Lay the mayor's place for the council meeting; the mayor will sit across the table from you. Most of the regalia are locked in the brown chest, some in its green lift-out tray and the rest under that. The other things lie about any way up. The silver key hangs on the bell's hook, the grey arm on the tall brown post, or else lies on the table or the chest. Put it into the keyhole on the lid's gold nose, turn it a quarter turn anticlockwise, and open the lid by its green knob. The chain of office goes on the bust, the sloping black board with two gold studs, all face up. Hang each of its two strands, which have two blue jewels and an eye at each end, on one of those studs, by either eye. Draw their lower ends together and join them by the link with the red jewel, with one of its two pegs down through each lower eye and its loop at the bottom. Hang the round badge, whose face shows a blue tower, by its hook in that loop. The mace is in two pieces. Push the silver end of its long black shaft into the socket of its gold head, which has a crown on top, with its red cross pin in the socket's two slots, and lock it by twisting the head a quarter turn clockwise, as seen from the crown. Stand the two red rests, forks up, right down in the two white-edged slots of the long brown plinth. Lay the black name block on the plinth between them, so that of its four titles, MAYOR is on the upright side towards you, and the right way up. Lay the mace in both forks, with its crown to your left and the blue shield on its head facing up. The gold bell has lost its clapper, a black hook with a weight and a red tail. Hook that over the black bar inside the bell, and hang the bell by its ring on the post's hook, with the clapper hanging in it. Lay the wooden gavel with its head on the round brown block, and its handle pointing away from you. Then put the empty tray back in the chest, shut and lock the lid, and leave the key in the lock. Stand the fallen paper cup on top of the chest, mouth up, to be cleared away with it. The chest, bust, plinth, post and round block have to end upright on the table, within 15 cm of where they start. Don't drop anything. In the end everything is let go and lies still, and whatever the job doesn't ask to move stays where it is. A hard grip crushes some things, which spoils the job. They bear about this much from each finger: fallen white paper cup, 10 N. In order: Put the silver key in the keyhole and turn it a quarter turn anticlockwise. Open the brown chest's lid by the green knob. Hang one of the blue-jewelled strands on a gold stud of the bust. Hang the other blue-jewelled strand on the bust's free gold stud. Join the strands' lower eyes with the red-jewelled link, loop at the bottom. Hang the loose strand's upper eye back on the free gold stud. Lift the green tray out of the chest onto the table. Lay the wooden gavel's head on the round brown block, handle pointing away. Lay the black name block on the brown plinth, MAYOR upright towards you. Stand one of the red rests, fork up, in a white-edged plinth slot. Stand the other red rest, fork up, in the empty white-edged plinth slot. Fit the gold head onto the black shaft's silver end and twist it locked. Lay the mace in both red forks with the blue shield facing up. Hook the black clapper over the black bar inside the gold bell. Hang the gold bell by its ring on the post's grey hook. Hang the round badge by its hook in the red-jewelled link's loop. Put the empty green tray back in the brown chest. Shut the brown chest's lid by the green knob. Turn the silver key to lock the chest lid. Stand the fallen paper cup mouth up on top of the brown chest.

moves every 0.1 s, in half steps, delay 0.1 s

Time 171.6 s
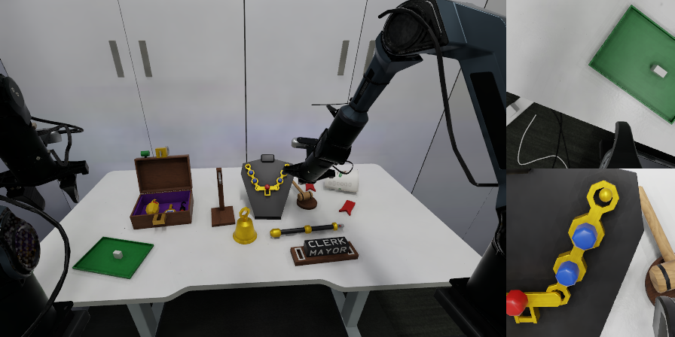C529 R536597406487577563599512505000 L402574346488597523590501544049

R393464381477418483500
R416476365474412472500
R435484354472406464500
R466496360473406452500
R490504369475406444500
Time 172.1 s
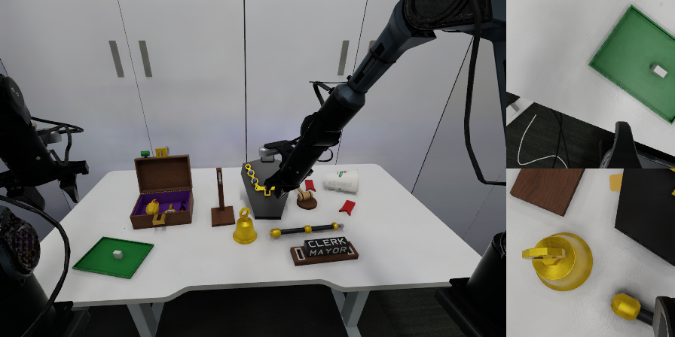C529 R516593381470590531581507558000 L402574346488597523590501544049

R521522391476410434500
R539536410476416426500
R558556437477422418500
R569568458477426412500
R571562484484430407500
